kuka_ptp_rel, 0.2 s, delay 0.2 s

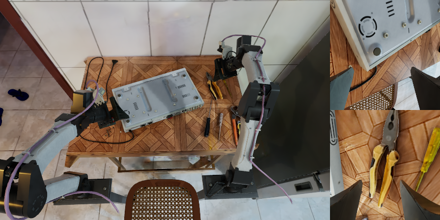R joints -9 138 128 -61 -25 -23, 514 -329 78, 35 37 -86, 37 -90 -24, 57. L joints -10 74 40 -17 26 -31, 281 168 99, 49 -53 -69, 2 -78 62, 87. Camera -85 -13 856, 47 -3 -88, -3 -100 1

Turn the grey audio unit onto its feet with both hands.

R: PTP_REL {A1 0.56, A2 -3.23, A3 -6.88, A4 1.38, A5 -5.12, A6 -1.82}
R: GRIP(74.4)
